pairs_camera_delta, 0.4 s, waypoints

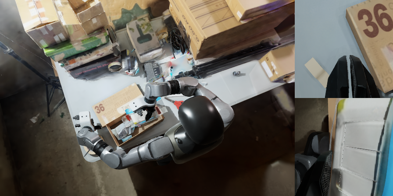R -14 86 940, -23 71 67, -47 -68 56, 46. L -292 111 1026, -8 -36 93, 99 -12 4, 2. Camera 1072, 0 -27 -96

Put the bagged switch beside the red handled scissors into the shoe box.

R: position x=+0 y=+28 z=+54 rotation rx=+3.1 ry=+0.8 rz=-1.1 grip=-45 | L: position x=+0 y=+0 z=+0 rotation rx=+0.0 ry=+0.1 rz=+0.0 grip=-1
